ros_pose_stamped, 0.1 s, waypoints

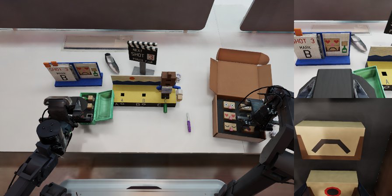R 276 -451 57, -8 2 -100, -13 -99 -1, 50. L 308 252 232, 95 -1 -31, 0 -100 4, 36. Camera -2 -3 876, 46 -1 -89, 0 -100 1
right_pose: {position: {x: 0.2761, y: -0.4508, z: 0.0574}, orientation: {x: -0.997, y: 0.066, z: 0.039, w: 0.006}}
right_gripper: {position: 0.0497}
left_pose: {position: {x: 0.3076, y: 0.2520, z: 0.2324}, orientation: {x: 0.808, y: 0.012, z: 0.588, w: 0.016}}
left_gripper: {position: 0.0360}

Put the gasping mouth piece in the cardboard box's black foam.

right_pose: {position: {x: 0.2759, y: -0.4511, z: 0.0567}, orientation: {x: -0.997, y: 0.068, z: 0.042, w: 0.006}}
right_gripper: {position: 0.0631}
left_pose: {position: {x: 0.3078, y: 0.2530, z: 0.2328}, orientation: {x: 0.808, y: 0.008, z: 0.588, w: 0.016}}
left_gripper: {position: 0.0295}
